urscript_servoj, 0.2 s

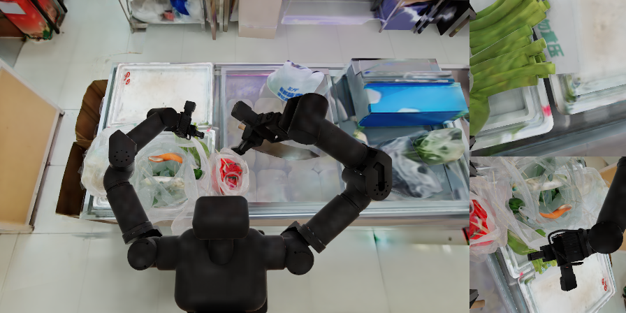R joints 63 -133 -106 -106 -116 78 4, 388 -48 486, 20 58 -79, 94 -34 -1, 105. L joints 84 150 67 -66 138 55 35, 556 181 139, 20 -5 -98, -22 -97 0, 107. Camera 27 -30 1267, 34 -1 -94, 0 -100 1
servoj([1.1035, -2.3291, -1.8484, -1.8530, -2.0248, 1.3625, 0.0711]) # right
rq_move(3) # right
servoj([1.4602, 2.6163, 1.1724, -1.1565, 2.4073, 0.9559, 0.6177]) # left
rq_move(0) # left

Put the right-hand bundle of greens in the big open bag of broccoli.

rq_move(0) # right
servoj([1.4648, 2.6133, 1.1719, -1.1641, 2.4289, 0.9378, 0.6426]) # left
rq_move(79) # left
